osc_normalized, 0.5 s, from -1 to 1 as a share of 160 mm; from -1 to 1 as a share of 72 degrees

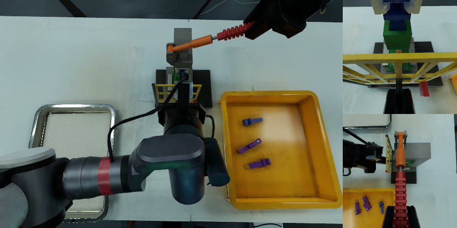R 402 -138 320, -1 41 -91, 100 1 -1, 16. L 321 -14 100, 74 1 -68, 0 -100 0, 9. Camera 139 14 612, 29 0 -96, 1 -100 1

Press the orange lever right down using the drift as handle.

[0.001, -0.005, -0.004, 0.002, 0.001, -0.001, 1.00, -0.013, 0.000, 0.034, 0.000, 0.000, 0.000, 1.00]
